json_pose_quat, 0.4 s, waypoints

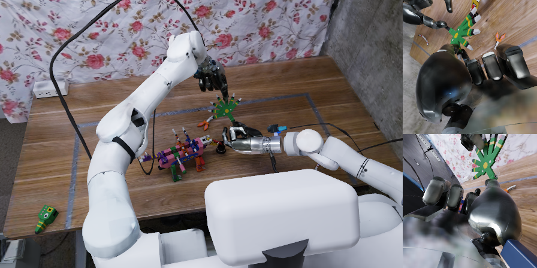R 526 -89 189, 96 27 -11, 29 -91 28, 23, tips 2 -155 238, 3 -185 238, 9 -149 145, 31 -152 139, 49 -153 126. L 602 -88 249, -57 -30 -77, 81 -4 -59, 5, tips -28 163 220, -28 177 218, -17 158 128, 3 162 122, 21 171 111. Camera -174 120 1060, 61 -9 -78, -15 -99 0
{"right": {"position": [0.526, -0.089, 0.189], "rotation": [0.003, 0.716, 0.207, 0.667], "gripper": 0.023, "thumb": [0.002, -0.155, 0.238], "index": [0.003, -0.185, 0.238], "middle": [0.009, -0.149, 0.145], "ring": [0.031, -0.152, 0.139], "little": [0.049, -0.153, 0.126]}, "left": {"position": [0.602, -0.088, 0.249], "rotation": [0.111, -0.643, -0.685, 0.324], "gripper": 0.005, "thumb": [-0.028, 0.163, 0.220], "index": [-0.028, 0.177, 0.218], "middle": [-0.017, 0.158, 0.128], "ring": [0.003, 0.162, 0.122], "little": [0.021, 0.171, 0.111]}}

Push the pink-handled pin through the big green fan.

{"right": {"position": [0.485, -0.054, 0.171], "rotation": [-0.083, 0.749, 0.165, 0.637], "gripper": 0.026, "thumb": [0.002, -0.155, 0.237]}, "left": {"position": [0.591, -0.067, 0.273], "rotation": [0.090, -0.693, -0.653, 0.291], "gripper": 0.000, "index": [-0.028, 0.178, 0.218]}}
